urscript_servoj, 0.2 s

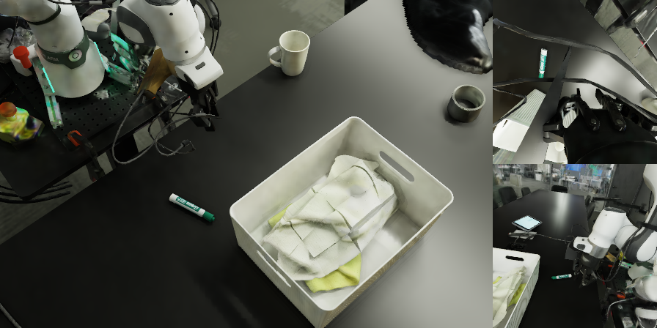R joints 26 1 1 -165 13 180 -28, 372 165 144, 21 10 -97, -65 76 -6, 41. Camera 1005 -240 1101, -43 34 -84, 63 78 0
servoj([0.4470, 0.0176, 0.0173, -2.8826, 0.2186, 3.1385, -0.4809])
rq_move(135)

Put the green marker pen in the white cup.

servoj([-0.0460, 0.1187, 0.3947, -2.8350, 0.6945, 3.2194, -0.8142])
rq_move(121)
